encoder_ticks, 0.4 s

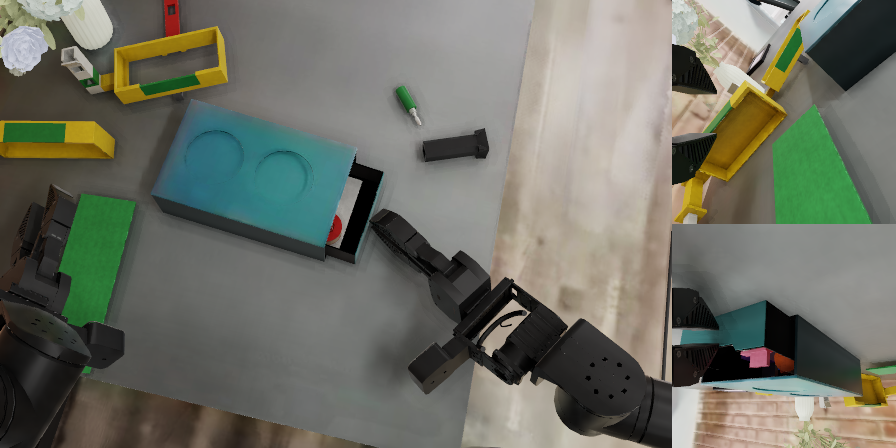R joints -20 -48 65 -116 49 27 9, 474 -19 33, 77 53 -34, 28 19 94, 13. L joints 41 149 -13 -130 22 53 38, 522 403 119, 91 1 -42, -27 78 -56, 38. Camera 197 81 901, 31 -4 -95, -12 -99 0
1822,1506,2791,728,2604,2360,2156,13,2519,3749,1898,565,2294,2649,2478,38

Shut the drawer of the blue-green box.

1807,1582,2783,777,2636,2356,2195,12,2665,3811,1658,849,2048,2539,2540,38
